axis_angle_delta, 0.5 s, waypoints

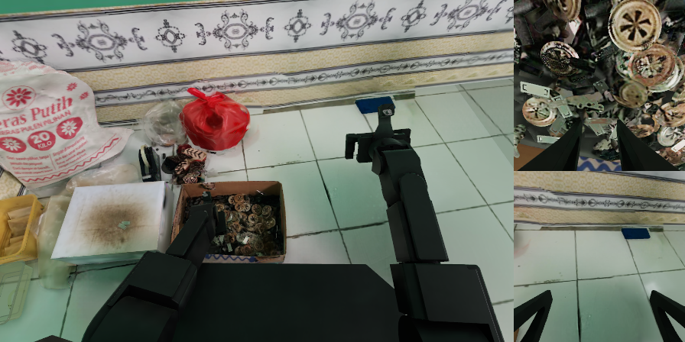R 611 -277 352, 85 -10 -52, -1 -99 17, 99. L 433 169 58, 1 -1 -100, 18 -98 1, 35. Base. Camera 218 25 835, 50 0 -86, 1 -100 1

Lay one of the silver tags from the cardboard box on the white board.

right position: 0.0 0.0 0.0; gripper: 9.9
left position: -0.1 0.0 -0.2; rotation: 0.18 0.98 0.09 0.3; gripper: 3.6
base: 0.0 0.0 0.0
